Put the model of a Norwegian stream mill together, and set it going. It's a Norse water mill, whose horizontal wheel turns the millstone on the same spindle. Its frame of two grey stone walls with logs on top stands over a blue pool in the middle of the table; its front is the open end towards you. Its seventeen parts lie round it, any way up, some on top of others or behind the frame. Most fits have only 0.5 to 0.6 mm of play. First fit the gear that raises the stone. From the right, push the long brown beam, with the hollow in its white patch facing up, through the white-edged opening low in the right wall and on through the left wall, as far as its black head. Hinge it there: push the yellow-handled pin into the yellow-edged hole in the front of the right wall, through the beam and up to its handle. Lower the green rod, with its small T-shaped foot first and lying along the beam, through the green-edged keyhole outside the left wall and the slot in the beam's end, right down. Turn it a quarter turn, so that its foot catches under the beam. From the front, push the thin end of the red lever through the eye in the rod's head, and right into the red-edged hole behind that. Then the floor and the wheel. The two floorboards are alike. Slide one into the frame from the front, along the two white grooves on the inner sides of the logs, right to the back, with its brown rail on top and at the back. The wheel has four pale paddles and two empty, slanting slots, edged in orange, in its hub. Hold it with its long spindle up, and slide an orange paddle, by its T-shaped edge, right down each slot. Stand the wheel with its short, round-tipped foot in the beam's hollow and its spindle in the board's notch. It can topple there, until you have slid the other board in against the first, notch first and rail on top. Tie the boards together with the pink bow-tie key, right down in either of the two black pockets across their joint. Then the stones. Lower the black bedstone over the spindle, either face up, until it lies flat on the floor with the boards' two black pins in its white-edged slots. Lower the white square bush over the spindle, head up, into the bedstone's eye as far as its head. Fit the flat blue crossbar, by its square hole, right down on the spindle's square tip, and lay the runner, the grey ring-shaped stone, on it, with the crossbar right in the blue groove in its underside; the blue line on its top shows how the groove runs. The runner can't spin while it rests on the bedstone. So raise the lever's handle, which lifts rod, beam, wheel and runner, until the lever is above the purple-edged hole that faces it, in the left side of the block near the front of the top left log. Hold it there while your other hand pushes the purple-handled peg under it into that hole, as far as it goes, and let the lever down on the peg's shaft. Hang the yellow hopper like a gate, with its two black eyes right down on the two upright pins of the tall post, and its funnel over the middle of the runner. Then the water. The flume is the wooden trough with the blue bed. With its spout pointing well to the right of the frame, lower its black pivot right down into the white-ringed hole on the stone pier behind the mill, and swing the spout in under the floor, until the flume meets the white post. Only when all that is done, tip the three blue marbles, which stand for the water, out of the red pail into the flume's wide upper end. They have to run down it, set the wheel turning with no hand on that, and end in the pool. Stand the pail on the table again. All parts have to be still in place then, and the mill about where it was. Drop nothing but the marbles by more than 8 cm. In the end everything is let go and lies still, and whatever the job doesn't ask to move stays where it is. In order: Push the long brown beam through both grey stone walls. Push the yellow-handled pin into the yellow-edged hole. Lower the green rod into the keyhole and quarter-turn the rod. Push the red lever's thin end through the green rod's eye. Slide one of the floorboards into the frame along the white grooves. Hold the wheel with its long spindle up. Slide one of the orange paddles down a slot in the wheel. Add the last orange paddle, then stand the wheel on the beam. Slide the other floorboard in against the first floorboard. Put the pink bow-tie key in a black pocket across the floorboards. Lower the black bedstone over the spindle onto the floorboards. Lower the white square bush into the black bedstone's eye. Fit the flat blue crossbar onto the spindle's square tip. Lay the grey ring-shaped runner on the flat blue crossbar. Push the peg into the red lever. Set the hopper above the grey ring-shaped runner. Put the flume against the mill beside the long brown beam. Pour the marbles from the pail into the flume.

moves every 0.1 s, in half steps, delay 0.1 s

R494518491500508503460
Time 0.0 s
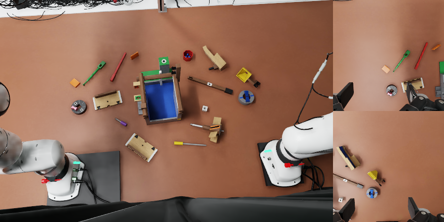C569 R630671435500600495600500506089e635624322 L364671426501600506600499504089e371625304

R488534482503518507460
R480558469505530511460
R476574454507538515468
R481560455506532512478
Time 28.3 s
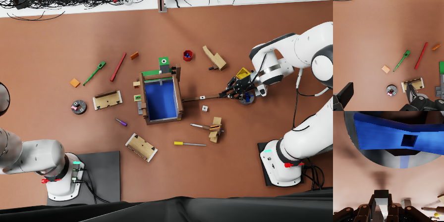C569 R573784380430571490514500401024e624631337 L364671426501600506600499504089e371625304

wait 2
R496496499
R496494499500500503490
R496494499
R497494500
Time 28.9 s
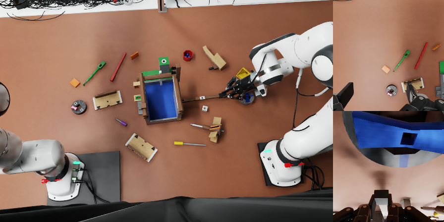C569 R573784379430571490514500401024e624631337 L364671426501600506600498504089e371625304

R499496502
R499496502
R499496502
R499496502
R499496502
R499496502
R499496502
R499496502
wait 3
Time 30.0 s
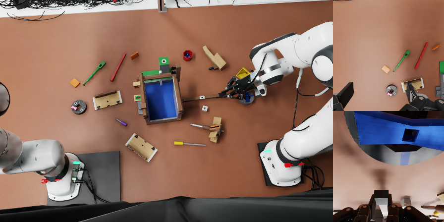C569 R573784380430570490514500401024e624631337 L364671426501600506600498504089e371625304

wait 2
R498500499
R496500499
R493500500
R490500500
R488500499
R486500500
R484502498
R484502498
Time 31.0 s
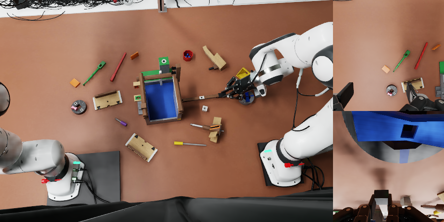C569 R572783379429570490514500401024e624631337 L364671426501600506600498504089e371625304

R487502501
R490502500
R492502501
R492502501
R492504501
R492504501
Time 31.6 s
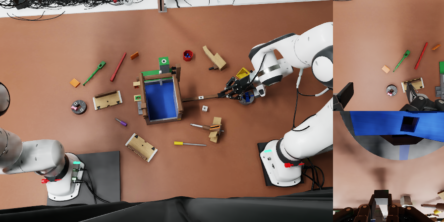C569 R571783379429570490514500401024e624631337 L364671426501600506600498504089e371625304

R494504501
R497504500
R499504502
R502506501
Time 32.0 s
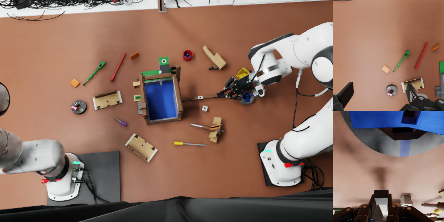C569 R570783379429569490514500401024e623631336 L364671426501600506600498504089e371625304

R502506501
R504506501
R504506501
R504504501
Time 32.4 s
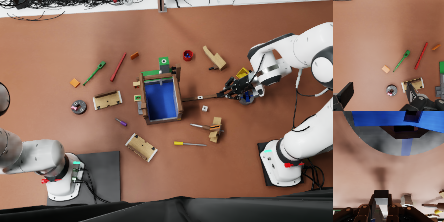C569 R570783379429570490514501401024e623631336 L364671426501600506600498504089e371625304

R504504501
R503504500
R498504499
R491504499
R484502498
R476502495
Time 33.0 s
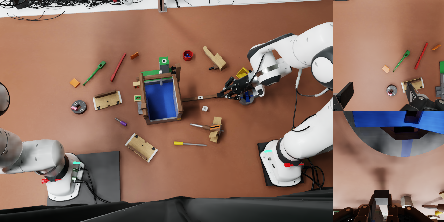C569 R570783379430570490514501401024e623631336 L364671426501600506600498504089e371625304

R466502496
R460502494
R455502495
R450502494
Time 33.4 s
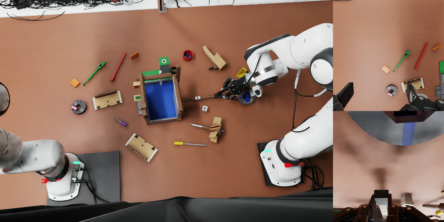C569 R566783378430571491515501401024e622631336 L364671426501600506600498504089e371625304

R443502494
R439502493
R433502494
R429502494
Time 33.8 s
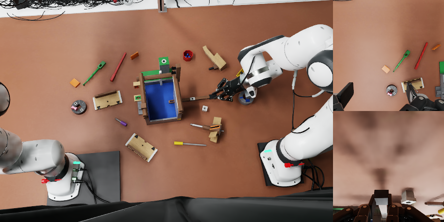C569 R559783377430571490515501401024e619631336 L364671426501600506600498504089e371625304

R429502494
R427502495
R432502496
R435502495
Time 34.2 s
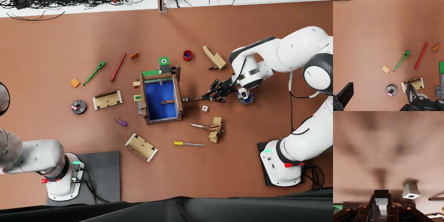C569 R549783375430571490515501401024e616632336 L364671426501600506600498504089e371625304

R441502497
R445502498
R458502500
R463502501
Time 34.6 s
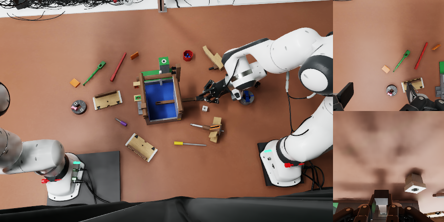C569 R541783374430571490515501401024e613633336 L364671426501600506600498504089e371625304

R467502501
R472502502
R473502500
R473500500
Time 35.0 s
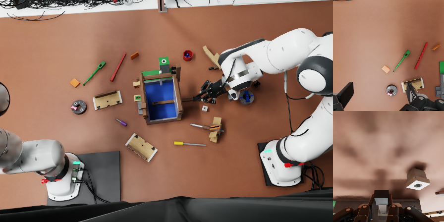C569 R537783374430571490515501401024e611634337 L364671426501600506600498504089e371625304

R476500503
R474500502
R474500502
R479502502
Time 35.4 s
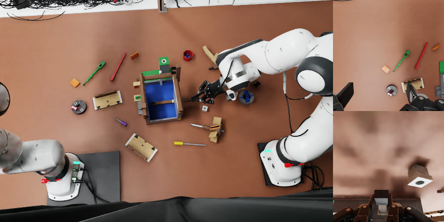C569 R535783373430571490515501401024e610634337 L364671426501600506600498504089e371625304

R483502503
R488500504
R490500503
R490500503
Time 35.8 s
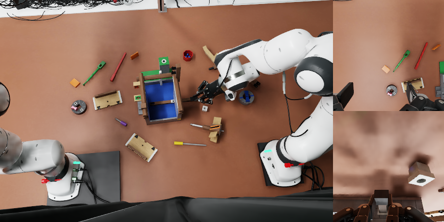C569 R534783373430571490515501401024e610635337 L364671426501600506600498504089e371625304

R492500504
R495500504
R497500505
R498498503
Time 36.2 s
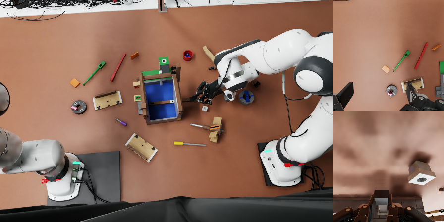C569 R533784373430571490515500401024e609635338 L364671426501600506600498504089e371625304

R497498505
R498498503
R497498505
R498498503
R498498503
R498498503
R498498503
R497496505
R497496505500498500490
R497496505
R497496505
R499496504
R499496504
R500496503
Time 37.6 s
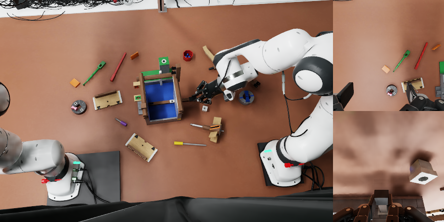C569 R532784373430570489515500401024e609635338 L364671426501600506600498504089e371625304

hold
hold
R504500501
R504500501
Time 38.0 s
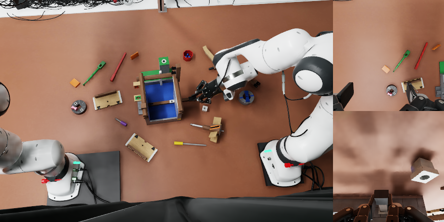C569 R532783374430570489515500401024e609635338 L364671426501600506600498504089e371625304

R504500501
R504500501
R504500501
R504500501
R503500500
R498500499
R497500498
R494500498
R492500497
R490500498
R488500496
R485500497
R485500497
R485500497
R485500497
R485500497
R485500497
R491502496
R491502496
R491502496
R492502497
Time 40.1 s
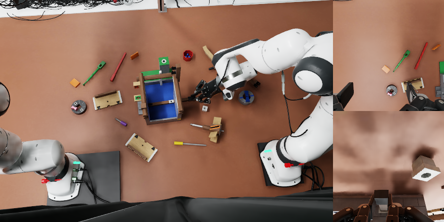C569 R531783374430571489515500401024e609635338 L364671426501600506600498504089e371625304

R494502498
R497502498
hold
hold
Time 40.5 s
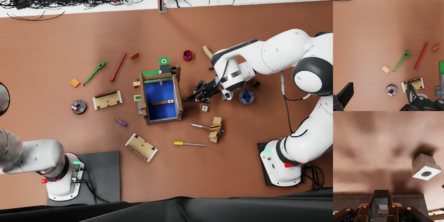C569 R530783374430571489515500401024e608636338 L364671426501600506600498504089e371625304

R494500498
R490500498
R482500497
R476500495
R467500494
R465500495
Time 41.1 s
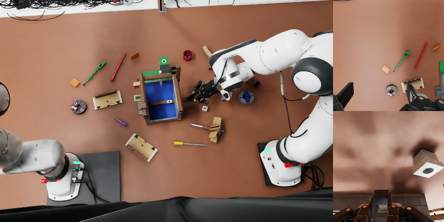C569 R527783373430571489515500401024e607636338 L364671426501600506600498504089e371625304

R465500495
R469500495499500502490
R478500497
R483500496
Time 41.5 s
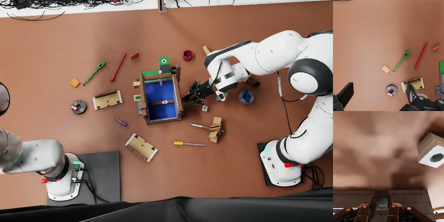C569 R522783372430570489515500401024e605638339 L364671426501600506600498504089e371625304

R488500496
R494502498
R494502498
R494500498
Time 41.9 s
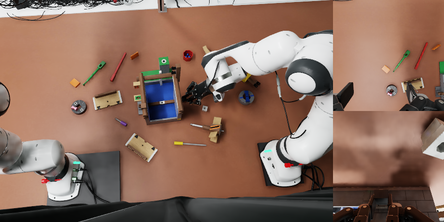C569 R518783372429570489515500401024e604638339 L364671426501600506600498504089e371625304

R494500498
R494502498
R494500498
R494500498
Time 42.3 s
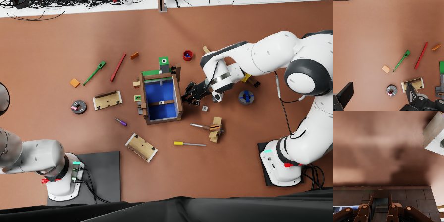C569 R517783372429570489515500401024e603639339 L364671426501600506600498504089e371625304

R494500498
R496500499
R494500498
R494500498
R494500498
R496500499
R494500498
R496500499
R496500499
R496500499
R496500499
R498500499 L519506494500504500460
R500500500 L538512488500508497460
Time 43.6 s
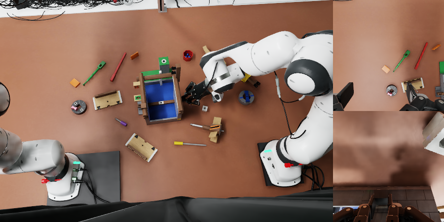C569 R517783372430570489515500401024e603639339 L364671426501600506600498504087e371625304

R500500500500502500514 L564520479500516497460
R500500500500502500511 L582526470499520494460
R500500500500502500511 L574522469501518496468
R517496497 L573524463502520494477
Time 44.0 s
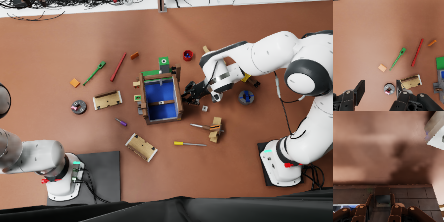C569 R516782372429569490514500401034e603639339 L372673424502600505600498498052e372625303

R536494494 L573526459505520493487
R547488496 L579530453503522492500
R548488495 L560526459503518495500
R557478496 L563528456503518495500
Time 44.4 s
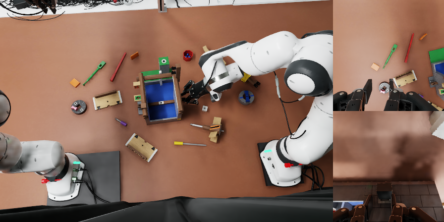C569 R515782373428569490514500401035e603639339 L383676420505600504599496488033e374624298

R564470496 L567530454505520493500
R570462498 L576534448503522492500
R563466493 L560530457505518493500
R567458488502492497500 L559530454505518493500
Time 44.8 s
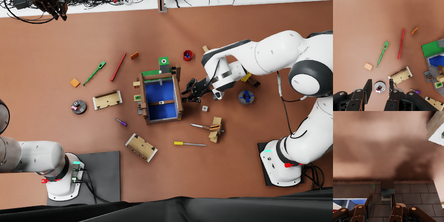C569 R518779375429570492513501401035e606636337 L393680415507600503598493479033e375623293

R572454485505490496500 L563532452505520493500
R576446485506488495500 L572536446505522493500
R569454482503490495500 L559530454505518493500
R570442484506488495500 L561532452505518493500
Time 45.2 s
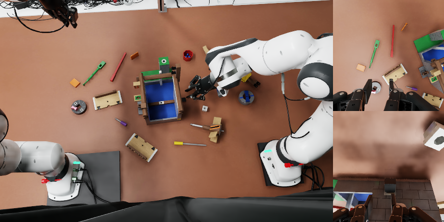C569 R523774376431572492515504401035e609633332 L403684409510599503595491471033e376623288

R573434483507484493500 L560534449505518493500
R578422484509482491500 L569538444506522492500
R569434482507486493500 L555532453505518493500
R567428478507486493500 L556532452505518493500
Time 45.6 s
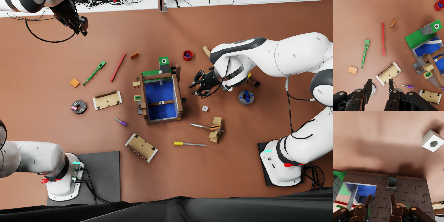C569 R528765378434574493522510403035e615628325 L412688403512599503592489462033e377622284

R567426478507484493500 L559534448506518492500
R568420480507482490500 L566538444506520492500
R561436479505486493500 L553532452505516493500
R563434481505486493500 L555534450505518493500
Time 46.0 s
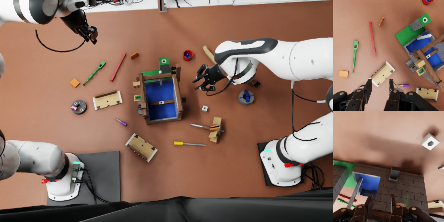C569 R532754380436577494528515405035e621624316 L422693397515599502588487454033e377622280

R564434479504484491500 L556536449506520492500
R569428482506482487500 L564540445506522492500
R563442481504486491500 L551534453507516493500
R567444481504486491500 L552534451507516493500
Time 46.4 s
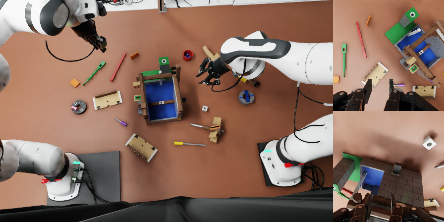C569 R535743382439579494535520408035e626622307 L431697391518598501583486446033e377623276

R576446483504484488500 L554536448507518493500
R584442486505482486500 L562542441506520492500
R575456484504486488500 L547534450505516493500
R581466486502486490500 L547536450506518492500
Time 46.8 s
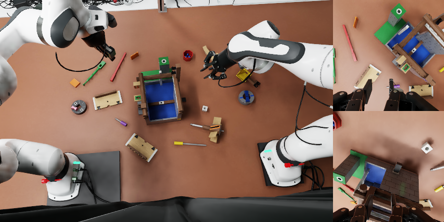C569 R540733383442581494542524412035e631621299 L440702384520598501578485439033e377623273

R589476485504486488500 L550538450507518493500
R600482487504484488500 L559542444509520491500
R588492483501486488500 L546536452507516493500
R585502480501486488500 L546536449507516493500
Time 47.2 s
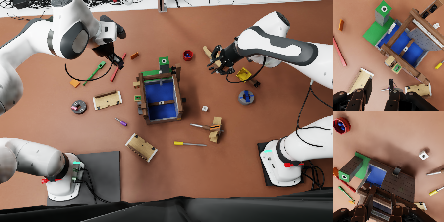C569 R547726385445583495547526416035e634622294 L448708377523597501571484432033e377623271

R585510477502486490500 L547538447506518492500
R588516476502484490500 L556544442506520492500
R579516475500486490500 L543536452505516493500
R563516473499490492500 L545538451507516493500
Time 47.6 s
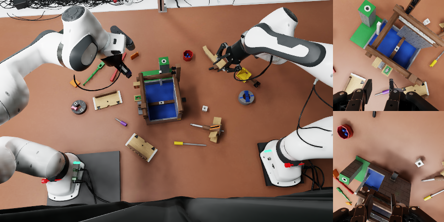C569 R554725387448585496551527419035e636622291 L456713370525597500565483426033e376623270

R550518471497492493500 L547540450507518493500
R544518470496492495500 L554546445509520491500
R541520470496494495500 L541538453507516493500
R541518470496494495500 L541542453506516492500
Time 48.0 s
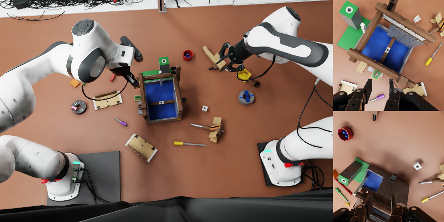C569 R556725386449586495553527420035e636622290 L464718363528596500557484420033e376623269

R535514475496496495500 L545546451506516492500
R524508483 L552552446506520492500
R511502491 L543544457505516493500
L544548455505516493500
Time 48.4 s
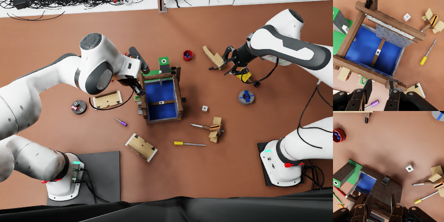C569 R561727383451587493555525420035e637622287 L471724356530595500550484415033e376624269

L547550455506518492500
R498500503 L554558448506520492500
R498500503 L543550457505516493500
R498500503 L541552456506516495500
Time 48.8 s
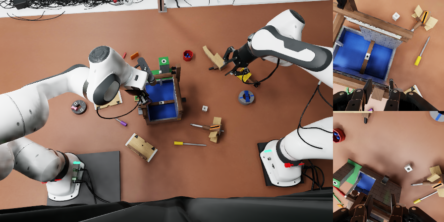C569 R561727383451587493555525420035e637623286 L478730349533594500542485410033e378623271

R497500505 L542554454507516493500
R497500505 L550560447506518492500
R497500505 L538552456505516493500
R497500505 L537556455505516493500
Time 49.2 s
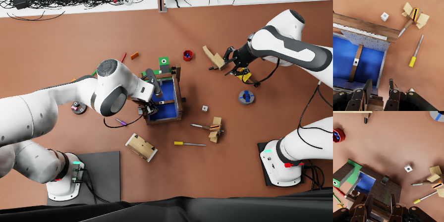C569 R561727383451587493555525420035e637623286 L485737342535594499534487407033e380623274

R497500505 L538558456507516493500
R497500505 L544566448507518493500
R498502503 L534556455505514493500
R498502503 L534560455505516493500
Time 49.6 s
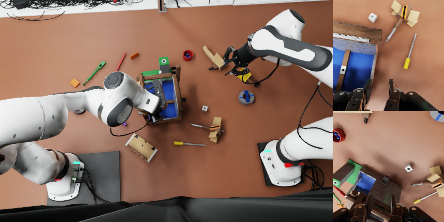C569 R561726383451587493555525420035e637622287 L491744335538593499525489404033e383623278

L533564457507518493500
L535572451507518493500
L527560458506514495500
L524566458506514495500
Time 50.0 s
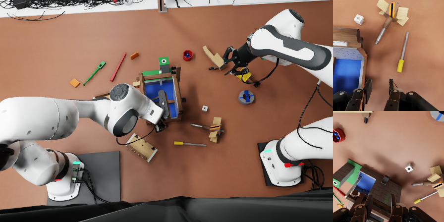C569 R561727383451587492555525420035e637622287 L496752328541591498517491402033e389624284

L523570460507516493500
L527580455507518493500
L521568463506516495500
L520570468506516495500
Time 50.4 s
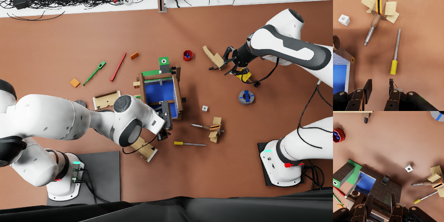C569 R561727383451587492555525420035e637622287 L499762321543590498509494401033e396626291

L520566475506514495500
L521566478506514495500
L518562481503512495500
L516544492502506497500
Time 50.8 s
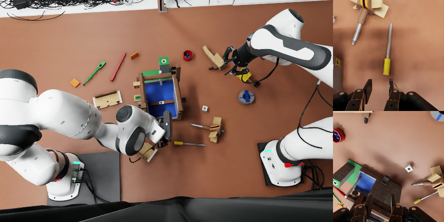C569 R561727383451587492555525420035e637622287 L501771316545589498500497400033e403630300

L516538499501504496500
L514532500502504497500
L514530498502506497500
L512528496502506497500
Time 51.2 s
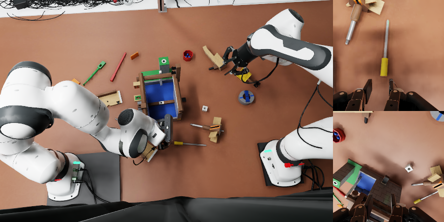C569 R561727383451587492555525420035e637622287 L502776315546589497498498400033e407635310

L512524496502506497500
L511524498502506497500
L510522500502506497500
L510520500502504497500
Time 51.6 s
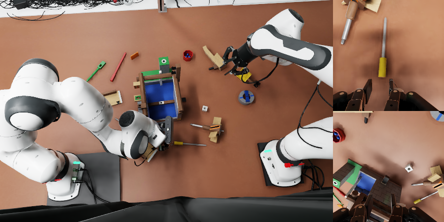C569 R561727383451587492555525420035e637622287 L502779314546589497496499400033e409639315

L508514499
L507508500
L507504500
L506500502
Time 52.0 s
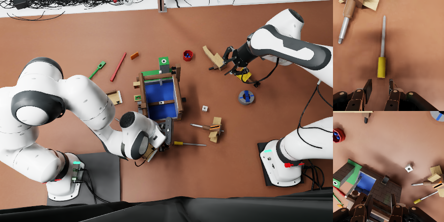C569 R561727383451587492555525420035e637622287 L503782314546589497495499400033e410641319

L506500502
L504500501
hold
hold
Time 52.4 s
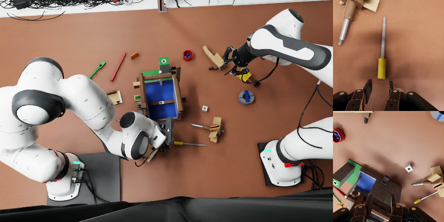C569 R561727383451587492555525420035e637622287 L503781314547588497494500400033e410642319

hold
hold
hold
hold
